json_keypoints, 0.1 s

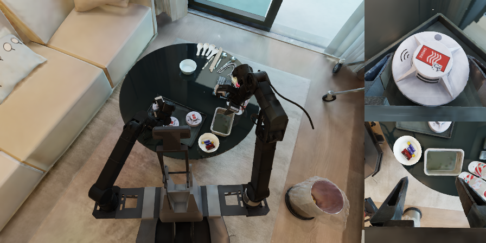R 347 -225 337, 14 29 -95, 95 -31 4, 68. L 544 117 29, 81 27 -52, 33 -95 2, 99. Camera -144 -14 1129, 47 -1 -88, -2 -100 0
{"right": {"points": [330.8, -260.0, 450.7, 305.4, -211.5, 335.2, 389.2, -238.5, 339.0]}, "left": {"points": [446.7, 85.1, 91.8, 563.2, 60.9, 30.5, 524.5, 173.1, 27.5]}}

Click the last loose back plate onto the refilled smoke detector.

{"right": {"points": [330.9, -259.9, 450.9, 304.9, -211.2, 335.4, 389.9, -238.6, 339.3]}, "left": {"points": [443.1, 83.2, 95.4, 559.8, 58.0, 34.3, 521.1, 171.3, 31.1]}}
